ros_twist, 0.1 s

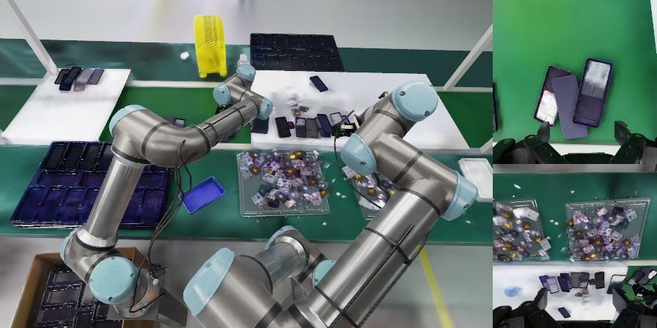R 367 -363 431, 47 -2 -88, 2 100 -1, 88. L 729 23 79, 1 24 -97, -10 -97 -24, 88. Camera -161 -42 1039, 57 -2 -82, 1 -100 3

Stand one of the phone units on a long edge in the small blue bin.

right_twist: {linear: {x: 0.000, y: 0.000, z: 0.000}, angular: {x: 0.00, y: 0.00, z: 0.00}}
right_gripper: {position: 0.088}
left_twist: {linear: {x: 0.003, y: -0.003, z: 0.002}, angular: {x: 0.02, y: 0.01, z: 0.05}}
left_gripper: {position: 0.088}
